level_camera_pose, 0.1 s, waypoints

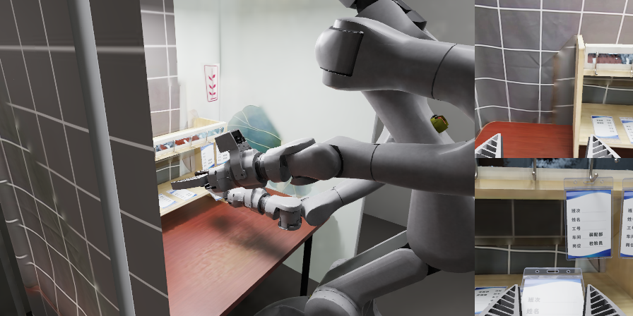R -82 481 1044, -71 4 70, 70 0 71, 62. L -130 336 751, -77 36 52, 57 2 82, 78. Camera 668, 0 34 94, 100 0 0
R479620511429504570570500571062 L467584438423536552557502582078

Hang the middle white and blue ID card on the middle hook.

R475600509427481566567500574059 L468584438423536552557502582079
